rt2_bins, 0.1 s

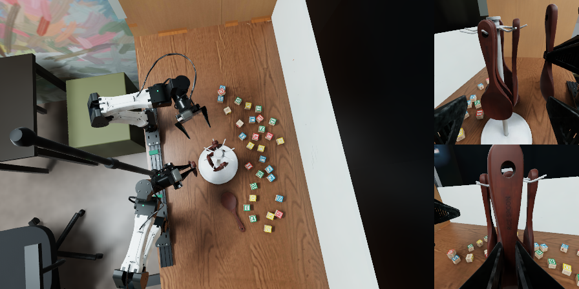R 216 -25 353, 95 31 2, 31 -95 -4, 14. L 259 114 347, 36 -93 -9, -93 -35 -7, 91. Camera 299 -120 1261, 3 18 -98, 99 -15 0

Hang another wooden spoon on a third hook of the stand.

0 133 128 127 126 129 124 255 128 128 128 128 128 128 0
